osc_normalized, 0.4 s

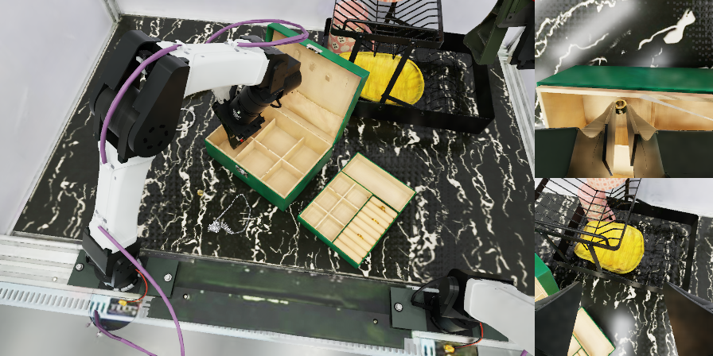R 337 -276 341, 92 21 -34, 21 -98 -3, 84. L 317 140 28, 12 49 -86, 81 -55 -20, 10. Camera -121 8 679, 47 6 -88, 12 -99 0

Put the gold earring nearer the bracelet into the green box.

[0.000, 0.000, 0.000, 0.000, 0.000, 0.000, -1.00, -0.001, -0.001, 0.004, -0.001, 0.002, -0.007, 0.44]
